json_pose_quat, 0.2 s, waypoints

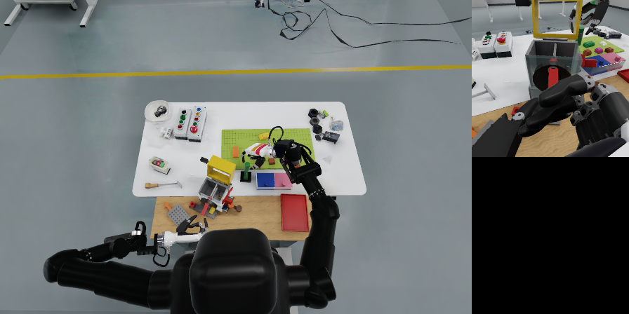R 488 -79 171, -50 57 -65, 75 66 1, 39, tips -71 107 181, -80 174 201, -69 120 145, -87 120 134, -108 124 126. L 247 124 180, 85 -33 -42, -36 -93 1, 31, tips -1 140 171, 4 195 183, 17 143 132, 32 153 122, 53 161 116. Camera 17 -17 1193, 45 -1 -89, -1 -100 0
{"right": {"position": [0.488, -0.079, 0.171], "rotation": [0.380, -0.374, -0.828, -0.175], "gripper": 0.039, "thumb": [-0.071, 0.107, 0.181], "index": [-0.080, 0.174, 0.201], "middle": [-0.069, 0.120, 0.145], "ring": [-0.087, 0.120, 0.134], "little": [-0.108, 0.124, 0.126]}, "left": {"position": [0.247, 0.124, 0.180], "rotation": [0.101, 0.829, -0.151, 0.529], "gripper": 0.031, "thumb": [-0.001, 0.140, 0.171], "index": [0.004, 0.195, 0.183], "middle": [0.017, 0.143, 0.132], "ring": [0.032, 0.153, 0.122], "little": [0.053, 0.161, 0.116]}}

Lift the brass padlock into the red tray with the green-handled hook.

{"right": {"position": [0.489, -0.079, 0.171], "rotation": [0.379, -0.374, -0.828, -0.176], "gripper": 0.007, "thumb": [-0.071, 0.113, 0.181], "index": [-0.080, 0.165, 0.200]}, "left": {"gripper": 0.036, "index": [0.004, 0.194, 0.183]}}
